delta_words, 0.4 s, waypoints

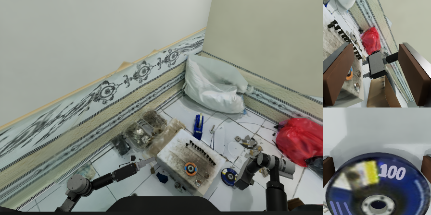R 418 924 266, 0 100 0, -64 0 -77, 74. L -52 693 294, 90 1 43, 19 -90 -38, 38. Base. Camera 941, -1 75 67, 100 1 0

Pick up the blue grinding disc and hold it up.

R left 4 away 3 close 1 L up 1 open 1 B500500500
